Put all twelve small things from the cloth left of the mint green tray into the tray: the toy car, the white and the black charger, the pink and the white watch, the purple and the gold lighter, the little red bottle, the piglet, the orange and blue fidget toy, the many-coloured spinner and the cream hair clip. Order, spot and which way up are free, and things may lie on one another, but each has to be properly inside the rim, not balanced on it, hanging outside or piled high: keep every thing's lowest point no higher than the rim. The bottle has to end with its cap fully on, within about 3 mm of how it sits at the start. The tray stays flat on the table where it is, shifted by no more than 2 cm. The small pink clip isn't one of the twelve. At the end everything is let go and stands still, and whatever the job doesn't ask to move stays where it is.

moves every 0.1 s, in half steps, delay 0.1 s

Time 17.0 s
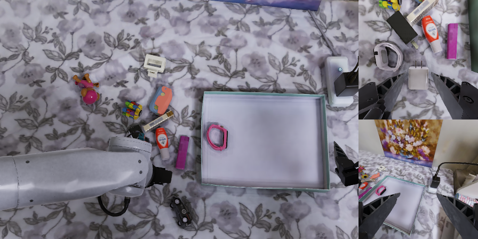C571 R584726320480556580597497526078e621663199 L477773309502599514599500484049e409671280

L501500502500500500460
L501500502500500500460
L501500502500500500460
L501500502500500500460
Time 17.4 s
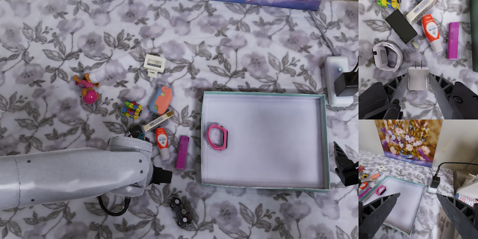C571 R584726320480556580597497526078e621663199 L477773309502599513599500484041e409671280

L500470500
L500440500
L516424510e487484493
L527424514e497490500
L522454508
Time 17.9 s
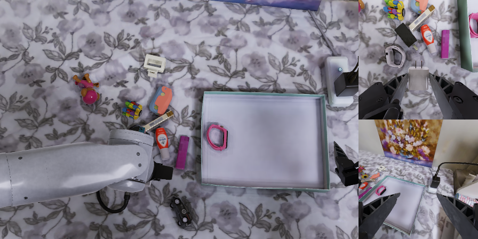C571 R584726320480556580597497526078e621663199 L478763309501599513599501485041e408668279

L509484505
hold
hold
L527498502500490500490
L552498504500478500490
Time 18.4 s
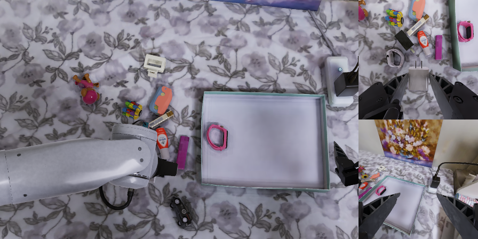C571 R584726320480556580597497526078e621663199 L480759310501599513599500486041e409668280

L566498506502476499490
L565500504502476499490
L567500503500476500490
L567500503499476498490
